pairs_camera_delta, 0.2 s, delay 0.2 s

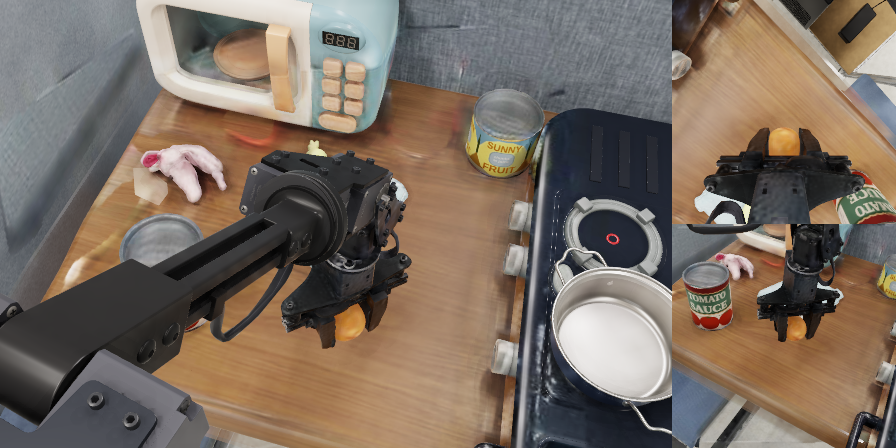R 7 72 575, -3 60 80, -89 34 -29, 28. Camera 576, 0 -57 -82

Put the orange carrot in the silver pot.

position x=+89 y=-23 z=-63 rotation rx=+1.4 ry=+1.6 rz=-0.1 grip=-28
